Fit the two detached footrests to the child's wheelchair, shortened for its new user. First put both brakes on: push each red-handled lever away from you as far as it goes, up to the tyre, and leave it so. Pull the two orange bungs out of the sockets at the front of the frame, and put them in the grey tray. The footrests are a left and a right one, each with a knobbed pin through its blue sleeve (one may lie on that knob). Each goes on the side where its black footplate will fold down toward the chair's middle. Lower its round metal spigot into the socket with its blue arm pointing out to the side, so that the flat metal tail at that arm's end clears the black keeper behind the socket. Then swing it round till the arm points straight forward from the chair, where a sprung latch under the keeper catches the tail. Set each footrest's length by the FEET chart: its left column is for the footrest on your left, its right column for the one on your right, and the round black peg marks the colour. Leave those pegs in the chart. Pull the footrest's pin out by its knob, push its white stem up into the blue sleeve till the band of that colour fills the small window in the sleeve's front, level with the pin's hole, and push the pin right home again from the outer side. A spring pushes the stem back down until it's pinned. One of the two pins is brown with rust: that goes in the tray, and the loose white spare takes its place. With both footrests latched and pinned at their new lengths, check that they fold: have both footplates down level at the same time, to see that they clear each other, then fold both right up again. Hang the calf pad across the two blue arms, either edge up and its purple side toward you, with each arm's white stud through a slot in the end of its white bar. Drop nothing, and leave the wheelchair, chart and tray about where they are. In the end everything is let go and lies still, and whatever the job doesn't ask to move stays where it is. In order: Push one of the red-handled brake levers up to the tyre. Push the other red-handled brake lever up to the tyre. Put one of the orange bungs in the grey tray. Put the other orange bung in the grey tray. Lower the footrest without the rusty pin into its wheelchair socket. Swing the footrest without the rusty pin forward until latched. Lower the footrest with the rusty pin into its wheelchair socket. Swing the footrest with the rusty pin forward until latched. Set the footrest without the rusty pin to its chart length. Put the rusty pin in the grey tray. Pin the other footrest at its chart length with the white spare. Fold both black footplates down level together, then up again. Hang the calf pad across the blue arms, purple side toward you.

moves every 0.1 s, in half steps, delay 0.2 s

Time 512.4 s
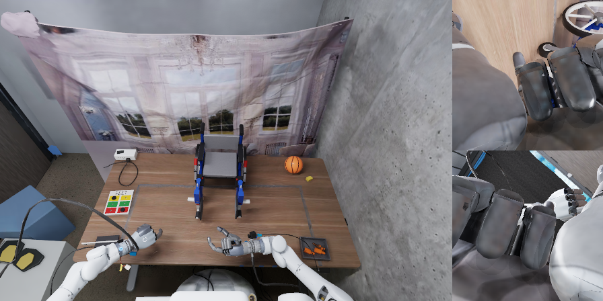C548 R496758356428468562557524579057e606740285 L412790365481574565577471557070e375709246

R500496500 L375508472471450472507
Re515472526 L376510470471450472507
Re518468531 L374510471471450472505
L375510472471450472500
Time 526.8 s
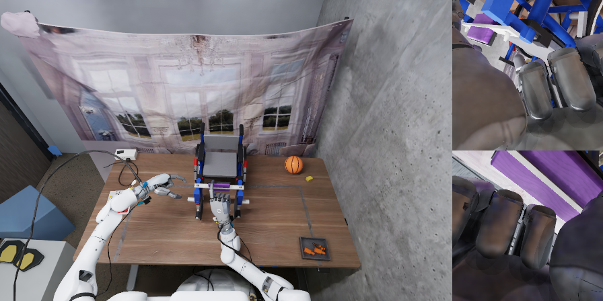C548 R495750411501499600500600501081e561758298 L453742401576564489515500599072e384728288

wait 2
R500496482 L494494487
R499494462 L486488476
R497492435 L480484463
R496492419 L477484458
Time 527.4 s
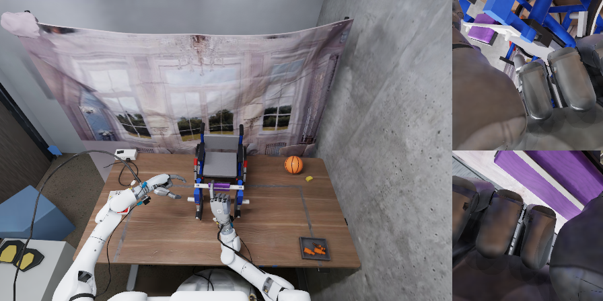C548 R495750410502499600500600501083e562759296 L452741400576564489514499599072e383727287

R498494428 L481486461
R497496444e512512447 L483488466
R498498470e501510462 L490494480
R505504493 L496500493
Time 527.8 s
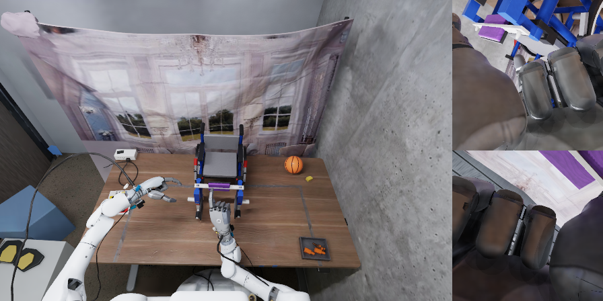C548 R495748397501498600501600502083e567760289 L448738393576564489514499599072e379723281

R505500502 L501502497
hold
hold
hold
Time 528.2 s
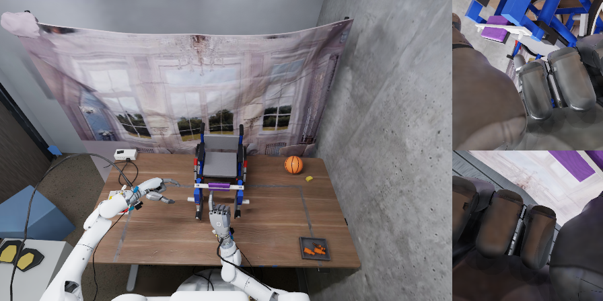C548 R495748394501499600501600501083e567761285 L447737391576564489514499599072e378722279

hold
hold
hold
hold
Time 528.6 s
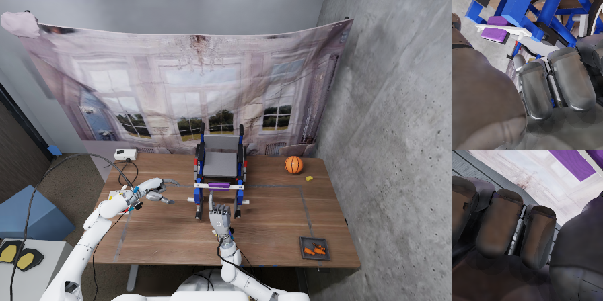C548 R495748394501499600500600501083e567761285 L447738391576564489514500599072e378722279

hold
hold
hold
hold
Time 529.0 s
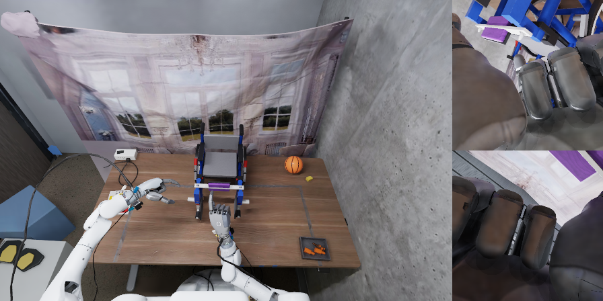C548 R495748394501499600500600501083e567761285 L447737391576564489514500599072e378722279

hold
hold
hold
hold
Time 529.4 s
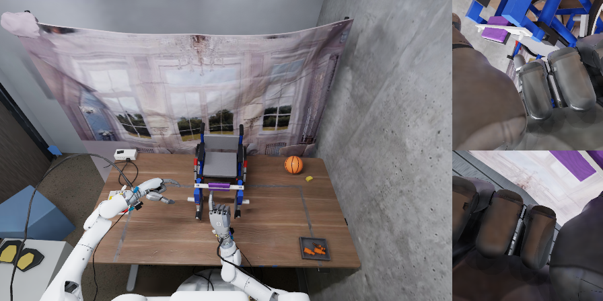C548 R495748394501499600500600501083e567761285 L447737391576564489515500599072e378722279

done
